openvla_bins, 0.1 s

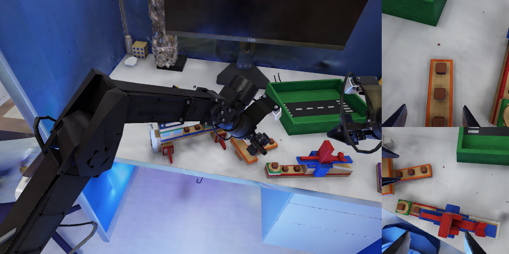R 332 15 524, -27 22 94, 95 -7 29, 52. L 183 30 658, 63 31 71, 40 65 -64, 53. Camera 536, 3 -71 -71

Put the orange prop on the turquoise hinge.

128 128 128 128 128 128 155 129 130 130 128 128 128 156
